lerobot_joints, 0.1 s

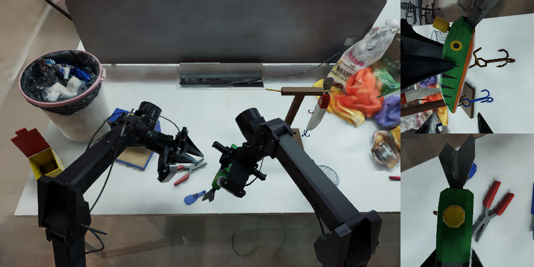R joints 26 111 106 -70 -23 -129, 357 -54 159, 0 44 -90, 37 83 41, 24. L joints -18 118 101 -54 61 151, 389 31 179, -11 -89 -45, -11 46 -88, 32. Camera -1 6 867, 57 2 -82, 5 -100 1
{"right_j1.pos": 25.6, "right_j2.pos": 110.6, "right_j3.pos": 105.7, "right_j4.pos": -70.3, "right_j5.pos": -23.0, "right_j6.pos": -129.2, "right_grip.pos": 27, "left_j1.pos": -17.6, "left_j2.pos": 118.0, "left_j3.pos": 101.4, "left_j4.pos": -53.7, "left_j5.pos": 60.7, "left_j6.pos": 150.5, "left_grip.pos": 37}

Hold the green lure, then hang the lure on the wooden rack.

{"right_j1.pos": 24.6, "right_j2.pos": 112.8, "right_j3.pos": 109.4, "right_j4.pos": -75.1, "right_j5.pos": -20.0, "right_j6.pos": -112.7, "right_grip.pos": 0, "left_j1.pos": -15.7, "left_j2.pos": 111.0, "left_j3.pos": 84.2, "left_j4.pos": -31.2, "left_j5.pos": 72.2, "left_j6.pos": 113.7, "left_grip.pos": 34}
